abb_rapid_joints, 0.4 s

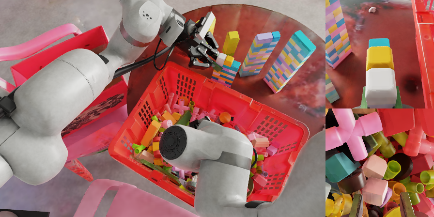R joints -10 8 65 -146 -28 124 57, 243 -214 83, 4 -44 -90, 37 -83 42, 43. L joints -54 65 34 -54 -96 103 109, 541 -193 174, -33 -81 -49, -93 38 1, 24. Camera 102 -74 878, 37 6 -93, 6 -100 -4
T_ROB_R: MoveAbsJ [-9.8,7.6,65.5,-145.7,-27.9,123.9,57.5], vmax, fine, tool0;
T_ROB_R: g_MoveTo 42.8;
T_ROB_L: MoveAbsJ [-54.4,65.2,33.8,-54.0,-95.9,102.9,108.7], vmax, fine, tool0;
T_ROB_L: g_MoveTo 24.4;

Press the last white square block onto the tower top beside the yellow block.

T_ROB_R: MoveAbsJ [-15.3,-1.4,67.9,-149.3,-10.2,131.4,37.1], vmax, fine, tool0;
T_ROB_R: g_MoveTo 42.2;
T_ROB_L: MoveAbsJ [-54.6,65.3,34.0,-54.1,-95.7,103.3,109.0], vmax, fine, tool0;
T_ROB_L: g_MoveTo 0.0;
